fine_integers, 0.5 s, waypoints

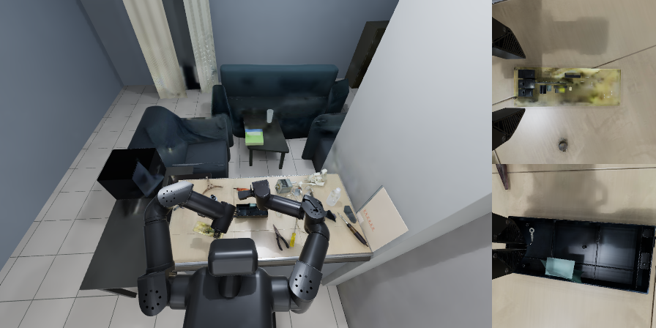R 501 -142 70, 3 -13 -99, 99 13 1, 6. L 343 119 77, 6 21 -98, 96 -29 0, 61. Camera -90 -58 1208, 64 2 -77, 2 -100 -1
50079,-14167,6982,19982,22844,-1157,599,34260,11933,7724,-24060,-17859,-2699,6129

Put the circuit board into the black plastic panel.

50160,-14177,9746,19969,22851,-1102,0,34278,11890,7844,-24074,-17878,-2675,6202
